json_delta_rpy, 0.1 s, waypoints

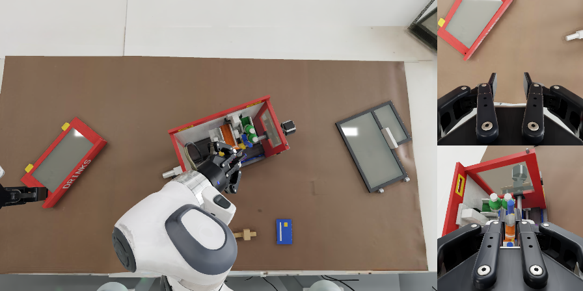R 515 -42 292, 48 -56 -67, -88 -34 -34, 13. L 421 419 341, 0 0 -100, 6 -100 0, 41. Camera 451 20 890, 14 -2 -99, 0 -100 2

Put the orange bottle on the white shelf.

{"right": {"position": {"x": 15.2, "y": 4.5, "z": -13.5}, "rotation": {"roll": 0.9, "pitch": 0.3, "yaw": -1.2}, "grip": 0.00}, "left": {"position": {"x": 0.0, "y": 0.2, "z": 0.0}, "rotation": {"roll": 0.1, "pitch": -0.1, "yaw": 0.6}, "grip": 0.47}}
